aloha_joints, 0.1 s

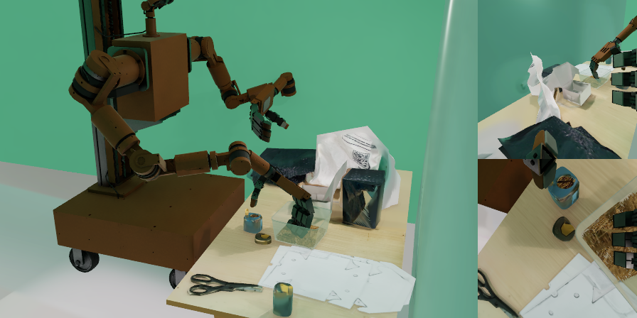R joints 140 -81 -126 -57 51 50 -26, 508 -143 103, -62 -36 -70, -79 33 52, 114, tips -129 -31 147, -224 -161 111, -201 -193 108, -173 -218 95. L joints -97 -54 -119 84 -105 -135 -20, 411 432 268, 93 2 -36, 15 -93 32, 121, tips -131 38 143, -217 178 106, -192 209 104, -162 233 93. Camera 982 -1742 915, -32 88 -34, 94 34 0
[-1.685, -0.941, -2.076, 1.467, -1.830, -2.351, -0.356, 1.00, -0.131, 0.038, 0.143, -0.217, 0.178, 0.106, -0.192, 0.209, 0.104, -0.162, 0.233, 0.093, 2.451, -1.406, -2.195, -0.994, 0.886, 0.880, -0.452, 1.00, -0.129, -0.031, 0.147, -0.224, -0.161, 0.111, -0.201, -0.193, 0.108, -0.173, -0.218, 0.095]

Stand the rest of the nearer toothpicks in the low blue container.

[-1.685, -0.941, -2.076, 1.467, -1.830, -2.351, -0.356, 1.00, -0.132, 0.038, 0.143, -0.216, 0.178, 0.107, -0.192, 0.209, 0.105, -0.161, 0.233, 0.093, 2.448, -1.407, -2.194, -1.002, 0.872, 0.880, -0.436, 1.00, -0.129, -0.031, 0.147, -0.225, -0.161, 0.111, -0.202, -0.193, 0.107, -0.174, -0.219, 0.095]
